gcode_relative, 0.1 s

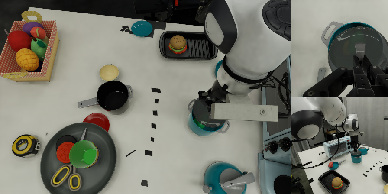R 746 -25 130, 2 -1 -100, -5 -100 0, 11. Camera 969 -234 676, -43 0 -90, -1 100 0

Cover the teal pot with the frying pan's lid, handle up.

G91 G1 X0.0 Y-0.1 Z-2.5 A0.0 B0.0 C0.0 S0.0
